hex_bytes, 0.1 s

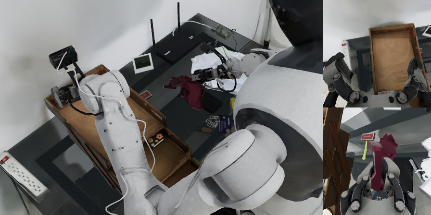R 130 1019 976, -84 51 22, 50 53 68, 16. L -257 780 710, -50 60 62, 78 1 62, 120. Camera 1137, 0 78 63, 100 0 0

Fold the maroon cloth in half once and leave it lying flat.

80D8487F0800800800E5D800800800800800800000
